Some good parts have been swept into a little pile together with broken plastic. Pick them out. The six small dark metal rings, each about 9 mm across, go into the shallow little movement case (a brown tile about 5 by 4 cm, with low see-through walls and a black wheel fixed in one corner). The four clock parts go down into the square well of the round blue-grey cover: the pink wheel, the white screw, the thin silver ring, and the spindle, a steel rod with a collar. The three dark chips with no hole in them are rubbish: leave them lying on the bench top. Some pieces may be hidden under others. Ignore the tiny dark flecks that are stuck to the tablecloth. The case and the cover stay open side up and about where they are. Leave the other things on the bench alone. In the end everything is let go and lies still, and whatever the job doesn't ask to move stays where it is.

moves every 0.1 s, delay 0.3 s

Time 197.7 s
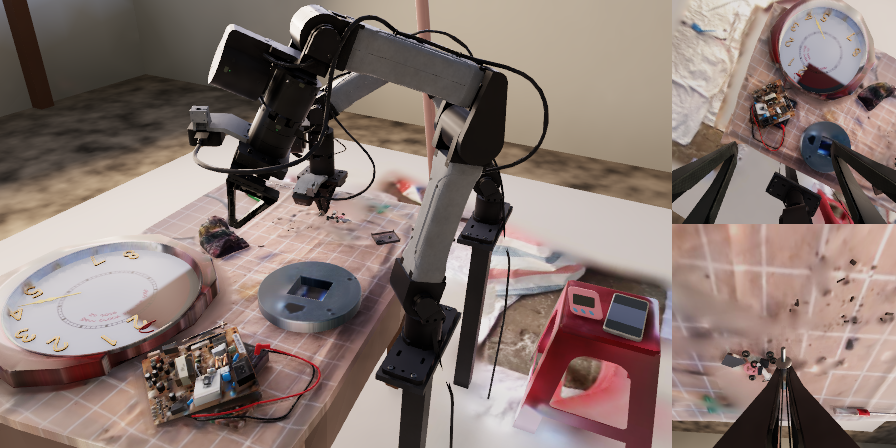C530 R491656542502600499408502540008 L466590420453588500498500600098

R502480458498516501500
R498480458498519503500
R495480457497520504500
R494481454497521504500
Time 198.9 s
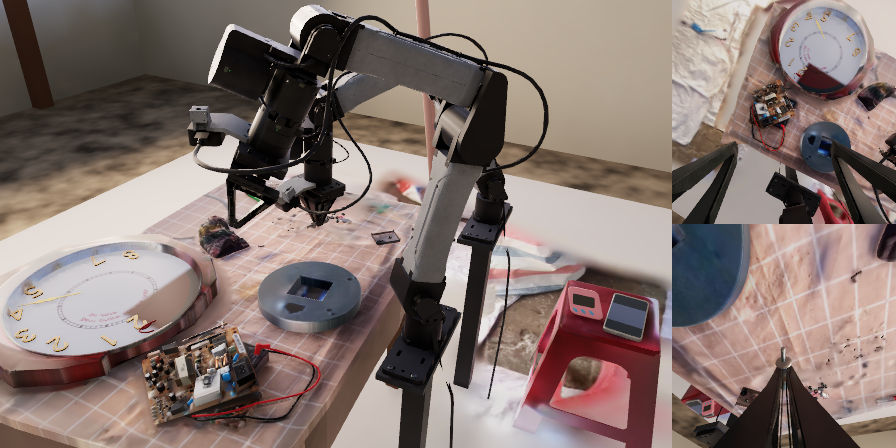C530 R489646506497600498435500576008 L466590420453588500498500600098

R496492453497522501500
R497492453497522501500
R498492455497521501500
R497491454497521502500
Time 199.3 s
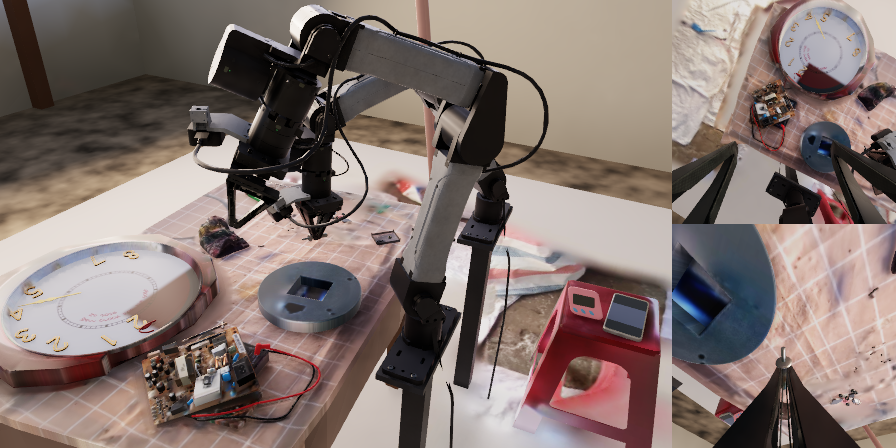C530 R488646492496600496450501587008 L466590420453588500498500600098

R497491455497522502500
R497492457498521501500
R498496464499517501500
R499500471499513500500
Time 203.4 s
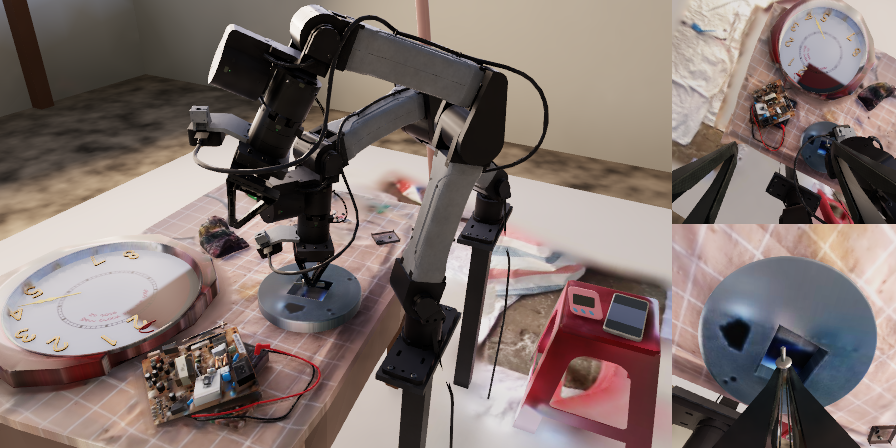C530 R487652462492600494486505599008 L466590420453588500498500600098

R502511497500502500500
R502516497
R504522499
R504518501
R503513501
R502508501500500500514
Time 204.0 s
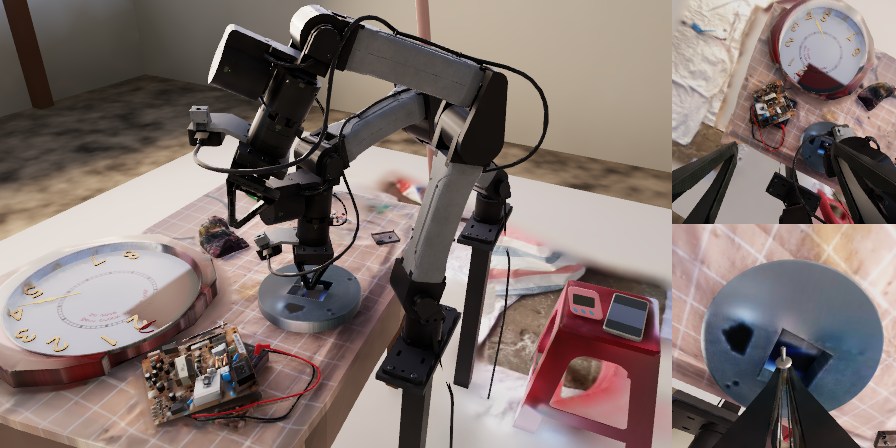C530 R487654461491599494487505599008 L466590420453588500498500600098

R503506502500500499506
R504506502
R503503502
R503503502
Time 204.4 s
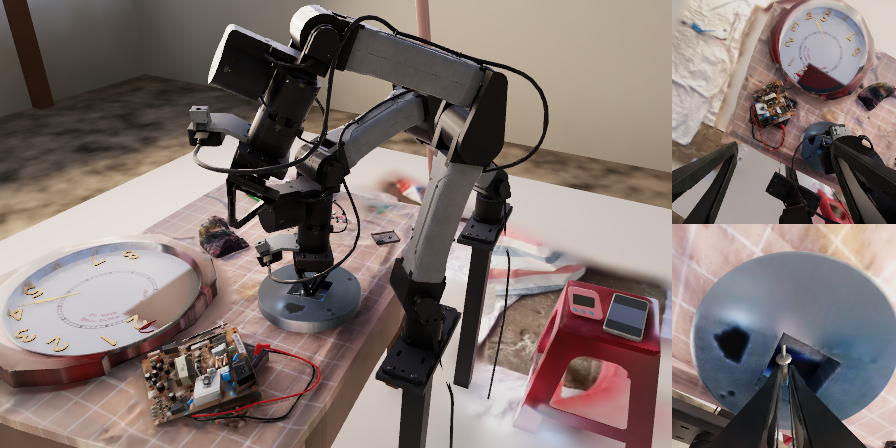C530 R487657461491599493488505599015 L466590420453588500498500600098

R503502502
R503503502
R503491502
R503480502
R504469506501499499500
R505464511501498499500
R509474528503493497500
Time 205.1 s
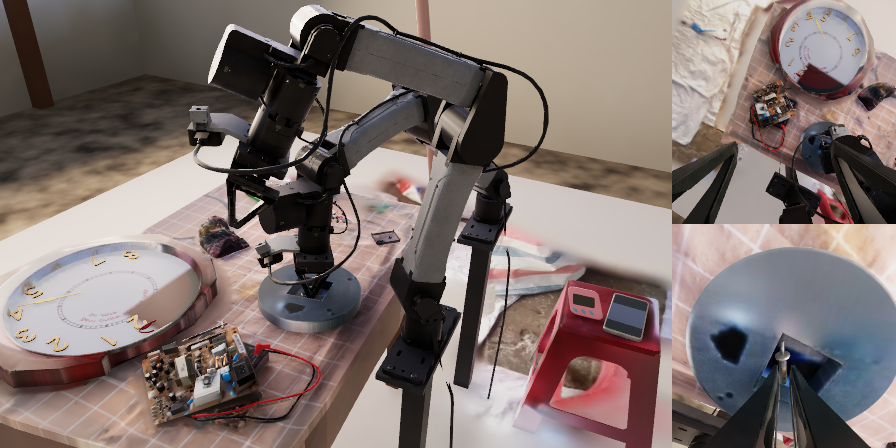C530 R487656461491599493488505599014 L466590420453588500498500600098

R511481540503488497500
R509483542502487498500
R506483545501486500500
R504485542499484501500
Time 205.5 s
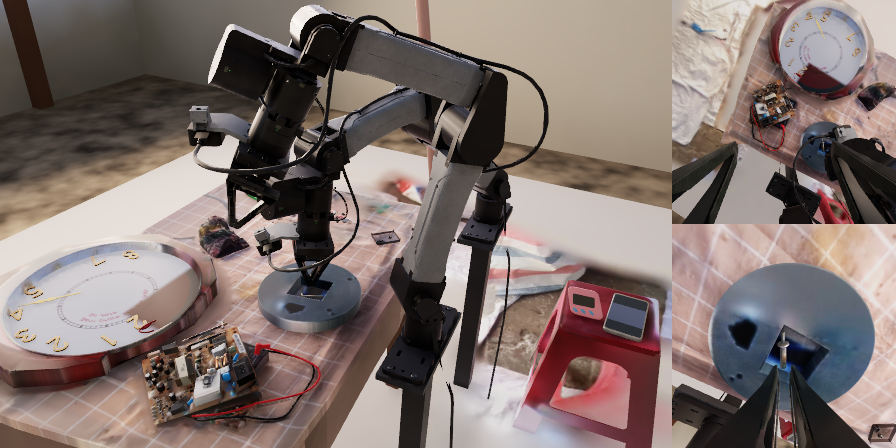C530 R488651462492600494485504599014 L466590420453588500498500600098

R506488544499481501500
R504489532498484501500
R503489532498484502500
R504489534498483502500
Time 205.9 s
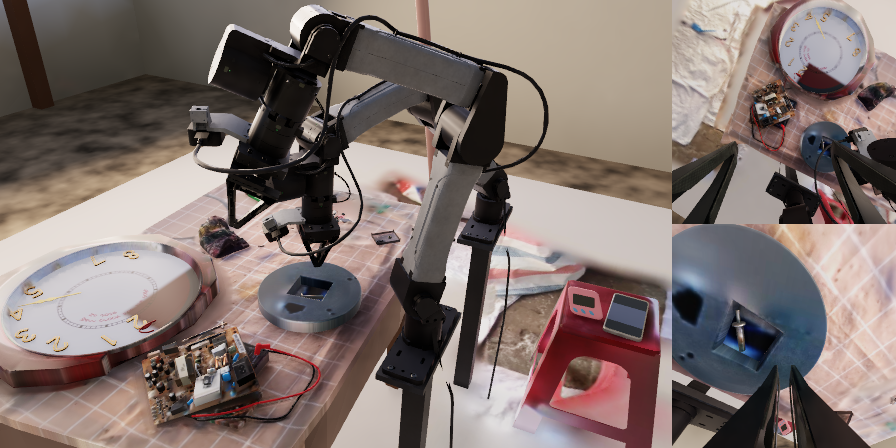C530 R490650477496600498474501596014 L466590420453588500498500600098

R507490541498481501500
R504489533498485502500
R503489533498484502500
R505491534498482501500
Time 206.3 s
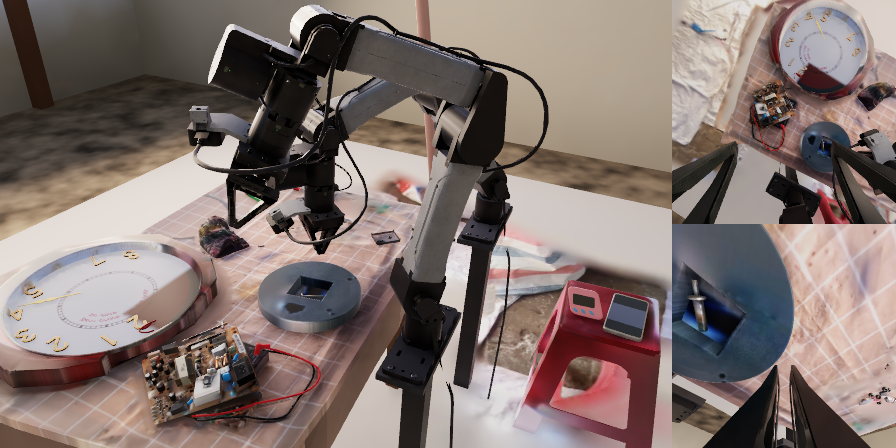C530 R491650489498600499461500592014 L466590420453588500498500600098

R508492541498480500500
R507491534498484501500
R507491533498484501500
R507491533498482501500
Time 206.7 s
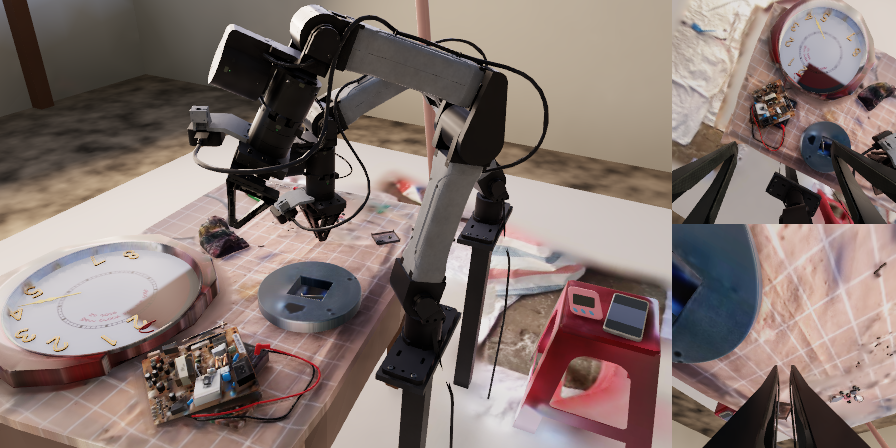C530 R491650501498600499449500586014 L466590420453588500498500600098

R509493539499480500500
R508493533499484501500
R509493534499484501500
R509493534499482501500
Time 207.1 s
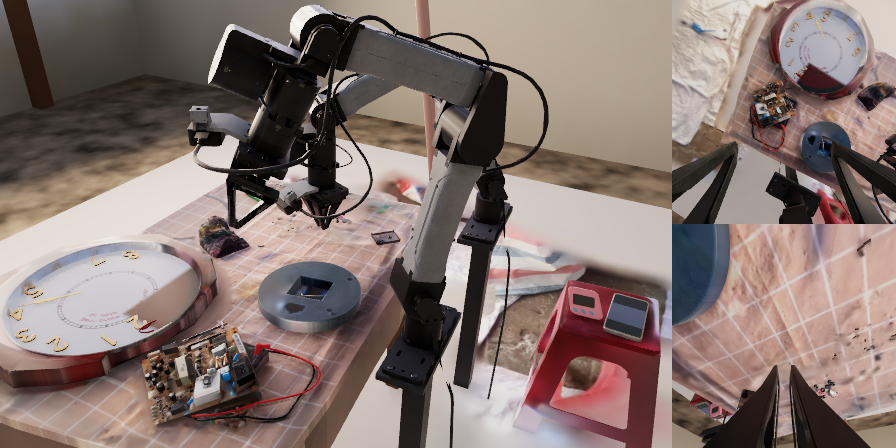C530 R492650512499600499438500578014 L466590420453588500498500600098

R509493537499482501500
R508493530499486501500
R507497524499487501500
R507500518500487500500
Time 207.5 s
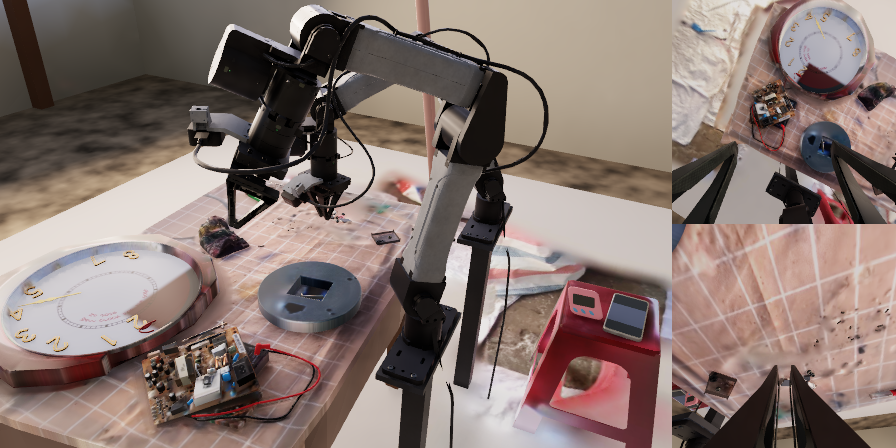C530 R493650524500600500428500570014 L466590420453588500498500600098

R507502517500487500500
R506501515499490500500
R506503511499493500500
R505505506499494500500
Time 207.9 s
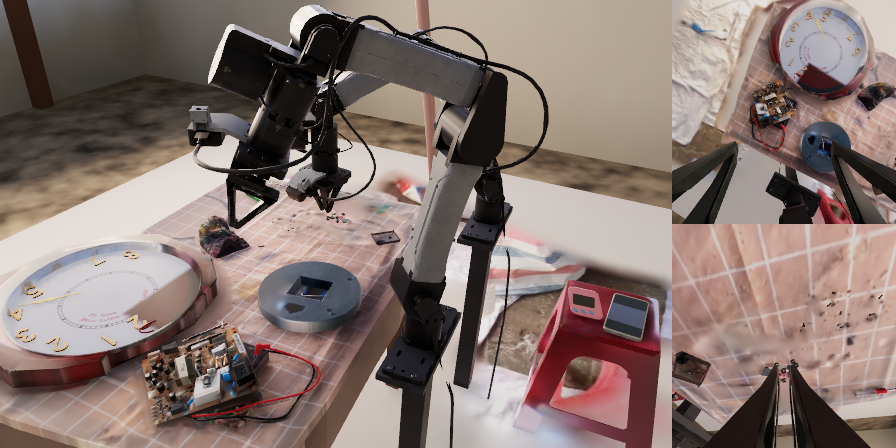C530 R493651532500600500421500561014 L466590420453588500498500600098

R505508503499495499500
R505509502499496499500
R505510503499497498500
R507513503499497497500
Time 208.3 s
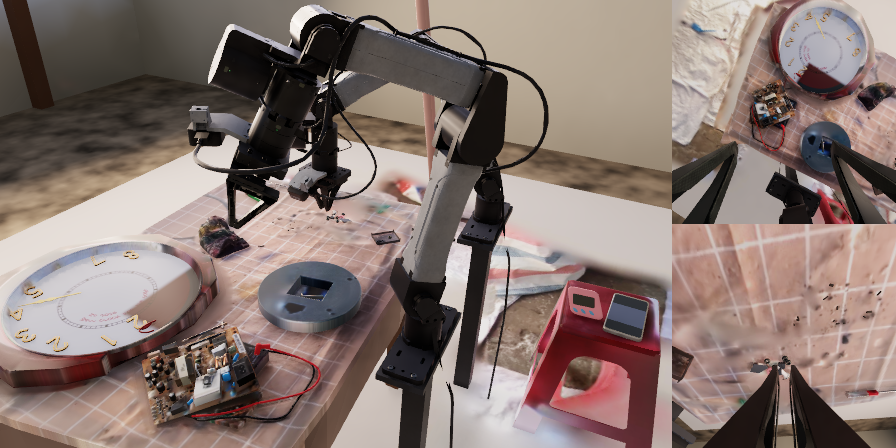C530 R492652535499600501417499556014 L466590420453588500498500600098

R507513503499497497500
R508510503499498497500
R508507502498499497500
R509506502498499497500
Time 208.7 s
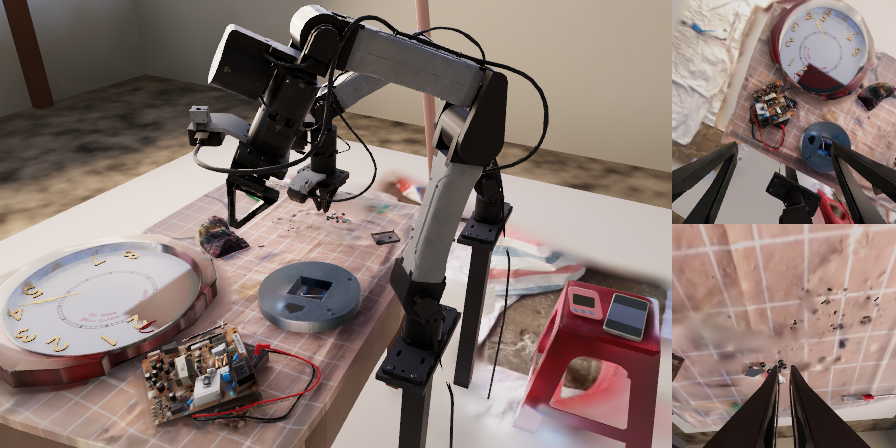C530 R491653535498600501416497554014 L466590420453588500498500600098

R509506502498499497500
R510506501498499497500
R510506501498499496500
R510505501498499496500
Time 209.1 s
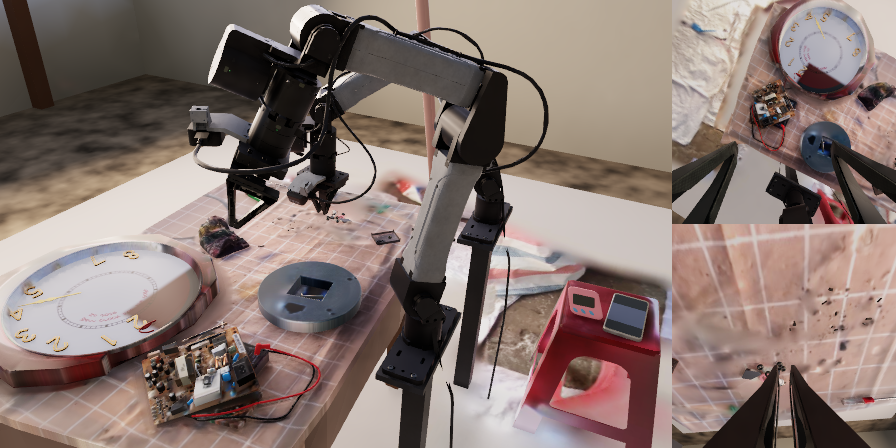C530 R491654536497600501415497553014 L466590420453588500498500600098

R510505501498499496500
R510504501498500497500
R510504501498500497500
R510504501498500497500
R510504501498500496500
R510504501498500496500
R509503501498500497500
R509503500498499497500
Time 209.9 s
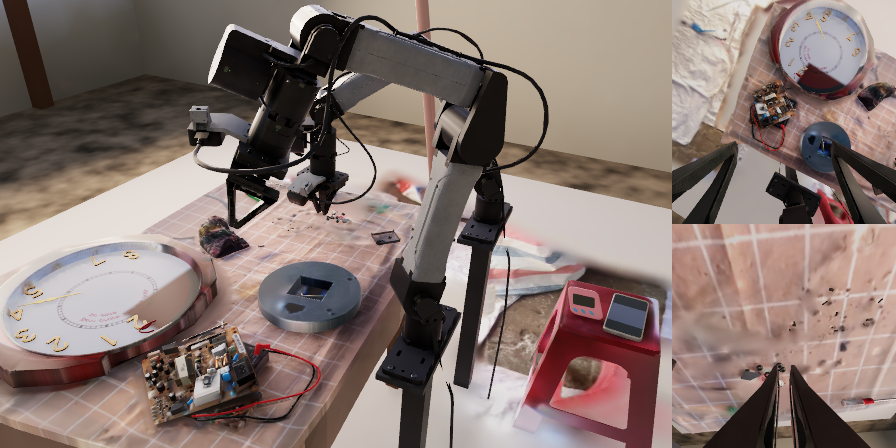C530 R491655536497600501415497553014 L466590420453588500498500600098

R509503499498499497500
R508503499498499497500
R508502499498499497500
R508502499498499497500
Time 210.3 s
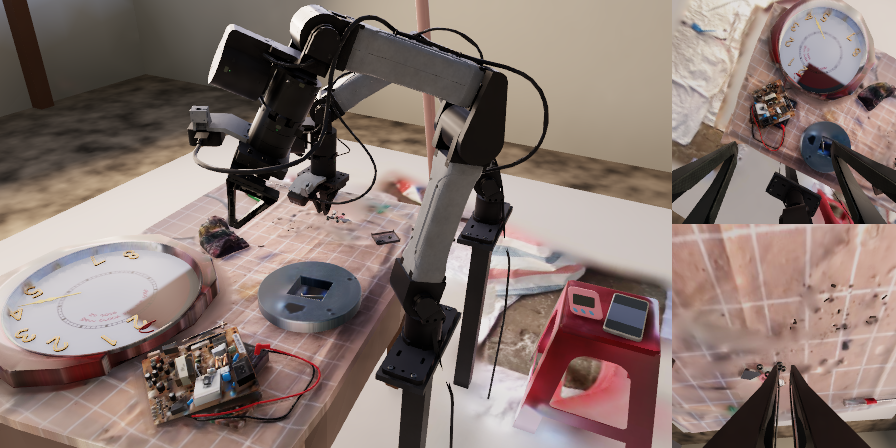C530 R491655536498600501415497553014 L466590420453588500498500600098

R508502499498499497500
R508502499498500497500
R508502499498500497500
R508502499498500497500
R508502499498500497500
R508502499498500497500
R506506500498496498500
R505509500498493498500
R502511501499491499500
R498509500499492501500
R499510500499494501500
R501510500499497500500
